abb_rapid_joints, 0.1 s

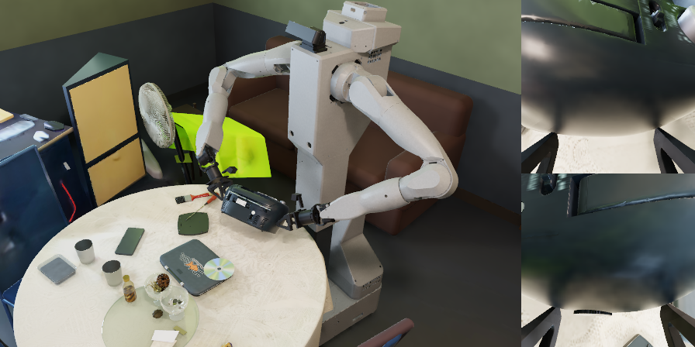R joints -50 -58 90 98 -7 22 31, 449 -104 125, -3 80 -59, 80 38 47, 78. L joints 11 73 -68 -118 12 -4 -3, 334 165 120, 48 -72 -50, -86 -31 -40, 75. Camera 1220 1334 1364, -46 -69 -56, -83 55 0
T_ROB_R: MoveAbsJ [-49.6,-58.2,89.6,97.7,-6.5,22.2,30.6], vmax, fine, tool0;
T_ROB_R: g_MoveTo 77.8;
T_ROB_L: MoveAbsJ [10.6,73.1,-68.4,-117.8,12.0,-4.2,-3.5], vmax, fine, tool0;
T_ROB_L: g_MoveTo 75.0;

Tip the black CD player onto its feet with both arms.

T_ROB_R: MoveAbsJ [-50.1,-57.8,89.4,99.5,-13.8,22.6,34.8], vmax, fine, tool0;
T_ROB_R: g_MoveTo 71.9;
T_ROB_L: MoveAbsJ [12.6,71.3,-67.2,-118.4,17.2,-6.5,1.3], vmax, fine, tool0;
T_ROB_L: g_MoveTo 73.6;
